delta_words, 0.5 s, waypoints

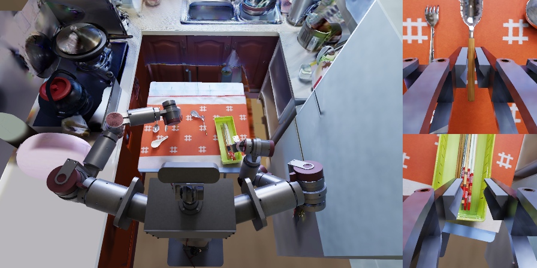R 193 1091 531, 2 90 44, 96 -15 25, 27. L -146 1171 751, 0 94 35, 100 0 2, 9. Camera 1222, 1 87 49, 100 -1 0

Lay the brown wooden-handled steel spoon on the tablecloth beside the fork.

R right 0 open 1 L left 1 down 31 near 1 tipaway 0 open 13
